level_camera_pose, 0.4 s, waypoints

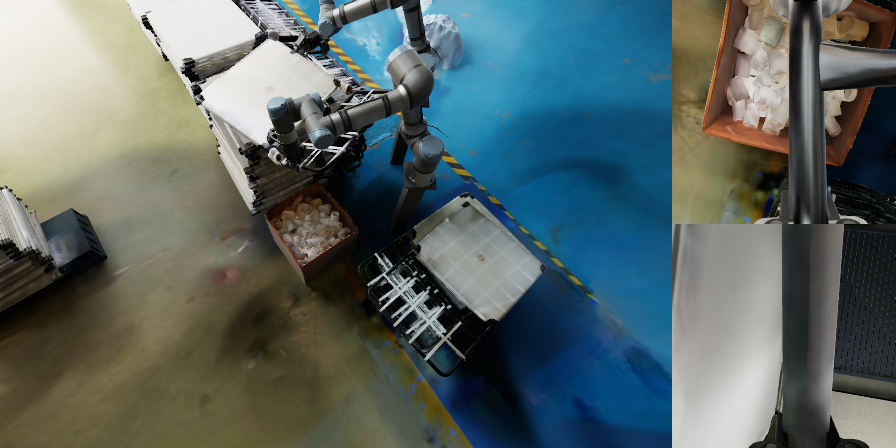R -206 1053 1513, -75 14 -65, -1 -98 -19, 21. L -142 1081 808, 16 98 -12, 62 -1 78, 19. Camera 1934, 1 89 45, 100 -2 0
R448763628425514435499402481021 L464770452516598488562499578019

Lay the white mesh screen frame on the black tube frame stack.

R449781640428518433490402484000 L470777462516598488560500580000
